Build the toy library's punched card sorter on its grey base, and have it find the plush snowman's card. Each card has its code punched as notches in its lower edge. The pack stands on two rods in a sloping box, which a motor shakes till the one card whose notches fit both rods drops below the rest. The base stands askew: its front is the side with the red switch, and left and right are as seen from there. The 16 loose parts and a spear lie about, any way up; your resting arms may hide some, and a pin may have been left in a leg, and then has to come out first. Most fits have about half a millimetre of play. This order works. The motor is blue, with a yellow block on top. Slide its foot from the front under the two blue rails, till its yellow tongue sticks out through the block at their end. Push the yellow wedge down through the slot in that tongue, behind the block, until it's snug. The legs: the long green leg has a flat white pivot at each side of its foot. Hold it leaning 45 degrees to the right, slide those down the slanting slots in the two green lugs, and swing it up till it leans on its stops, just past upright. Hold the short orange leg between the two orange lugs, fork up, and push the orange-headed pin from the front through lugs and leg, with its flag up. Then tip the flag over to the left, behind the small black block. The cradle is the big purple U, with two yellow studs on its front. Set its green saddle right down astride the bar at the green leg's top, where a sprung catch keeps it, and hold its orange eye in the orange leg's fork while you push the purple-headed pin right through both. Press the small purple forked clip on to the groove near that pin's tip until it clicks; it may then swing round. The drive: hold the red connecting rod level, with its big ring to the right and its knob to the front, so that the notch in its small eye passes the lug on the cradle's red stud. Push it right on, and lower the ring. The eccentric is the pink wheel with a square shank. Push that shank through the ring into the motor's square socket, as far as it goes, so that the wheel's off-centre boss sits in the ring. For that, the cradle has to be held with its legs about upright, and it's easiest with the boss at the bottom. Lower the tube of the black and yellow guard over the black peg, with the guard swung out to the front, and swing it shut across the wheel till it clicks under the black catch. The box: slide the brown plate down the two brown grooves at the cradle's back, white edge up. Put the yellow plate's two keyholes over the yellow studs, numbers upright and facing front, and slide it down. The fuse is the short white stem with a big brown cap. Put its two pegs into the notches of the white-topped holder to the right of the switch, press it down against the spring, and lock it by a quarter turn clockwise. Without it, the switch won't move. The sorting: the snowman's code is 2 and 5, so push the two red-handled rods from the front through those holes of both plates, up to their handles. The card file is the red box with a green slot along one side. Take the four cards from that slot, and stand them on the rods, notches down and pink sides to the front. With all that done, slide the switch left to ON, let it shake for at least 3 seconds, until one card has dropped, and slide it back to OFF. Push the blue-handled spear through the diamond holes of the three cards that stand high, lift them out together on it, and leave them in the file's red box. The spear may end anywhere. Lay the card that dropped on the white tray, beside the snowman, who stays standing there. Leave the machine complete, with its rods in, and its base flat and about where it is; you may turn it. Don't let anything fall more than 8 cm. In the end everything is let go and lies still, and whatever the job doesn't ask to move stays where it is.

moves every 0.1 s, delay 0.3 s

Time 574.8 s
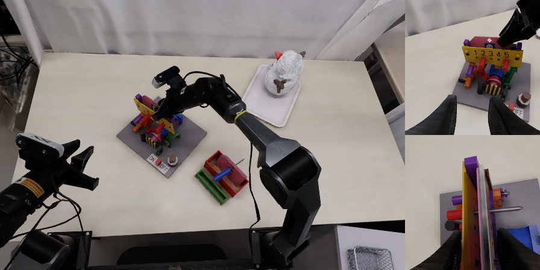C565 R485672349447582522564521574024 L448641303530554579593502463028

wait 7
R501494502
R503487505
R502480506
R502476507
R502474508
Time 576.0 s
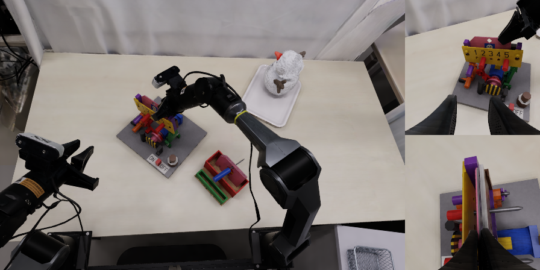C565 R485670349447582522563521575003 L448641303530554579593502463028

R502472508
R502469509
R503468510
R514476511506503496498
R524485511512505492498
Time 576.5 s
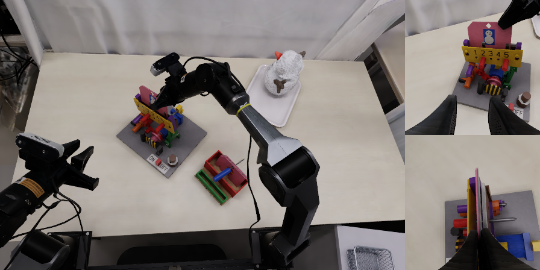C565 R485659352446581522562521575003 L448641303530554579593502463028

R536496510517505488498
R542499510520505487498
R544503508520504487498
R544505507520502488498
R535503506516501490498
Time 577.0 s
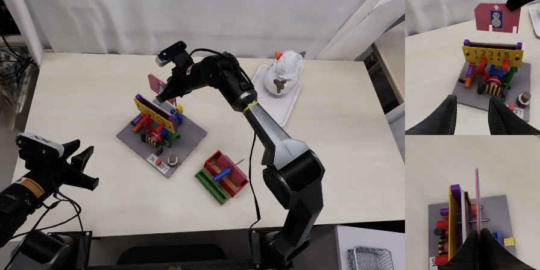C565 R496654356458582539568500573003 L448641303530554579593502463028

R536504505515500490498
R539505504515499489498
R538506503514499490498
R540508503513498490498
R541509502513498490498
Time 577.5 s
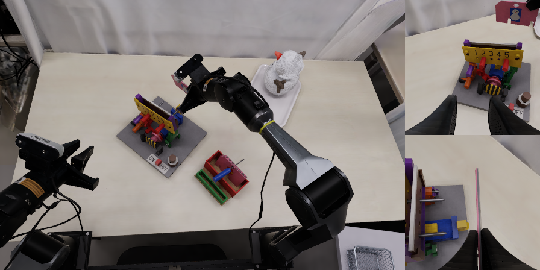C565 R510657357469578555567477571003 L448641303530554579593502463028

R543510502513497489498
R529506502510498492498
R529506502509498492498
R532508501509497492498
R539512500510497491498
